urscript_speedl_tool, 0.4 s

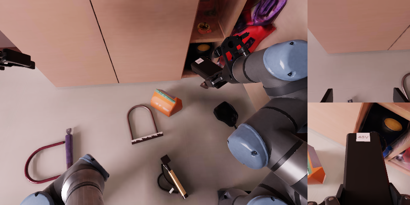R 234 485 379, -8 84 54, 85 -22 48, 65. L -388 346 307, 3 88 47, 100 -3 0, 88. Camera 754, -1 88 48, 100 1 0

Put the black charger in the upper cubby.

speedl(in_tool([0.071, 0.038, -0.032, -0.14, 0.42, 0.73]), a=5) # right
rq_move(180) # right
speedl(in_tool([0.000, 0.000, 0.000, 0.00, 0.00, 0.00]), a=5) # left
rq_move(0) # left
